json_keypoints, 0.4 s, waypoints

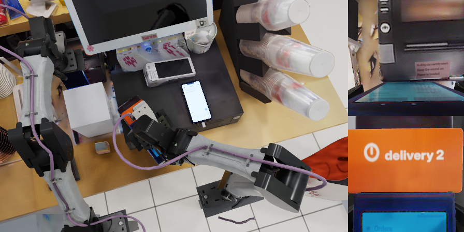R 267 -11 131, 65 28 -70, 39 -92 -1, 82. L 529 187 162, 37 -2 -93, -5 -100 0, 89. Camera -26 -26 963, 33 -10 -94, -28 -96 0
{"right": {"points": [188.7, -44.7, 214.9, 247.4, 36.0, 130.9, 287.1, -58.1, 130.3]}, "left": {"points": [484.0, 188.7, 273.4, 526.0, 132.3, 162.0, 531.9, 240.8, 162.3]}}

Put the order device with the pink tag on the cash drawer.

{"right": {"points": [196.6, -46.2, 261.1, 258.8, 13.1, 171.9, 282.6, -43.1, 172.1]}, "left": {"points": [483.7, 188.7, 274.6, 525.9, 132.0, 163.3, 531.9, 241.1, 163.6]}}
